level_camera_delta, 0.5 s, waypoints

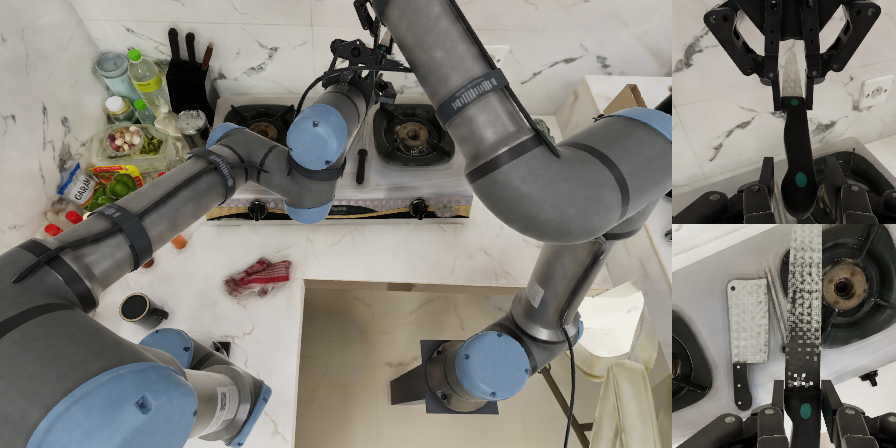R 108 513 680, 1 100 1, 94 -1 -35, 27. L 74 512 586, 31 40 86, 94 3 -35, 36. Camera 941, 2 89 46, 100 -2 0

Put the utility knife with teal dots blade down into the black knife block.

R500500500500500500474 L502502507501500500464
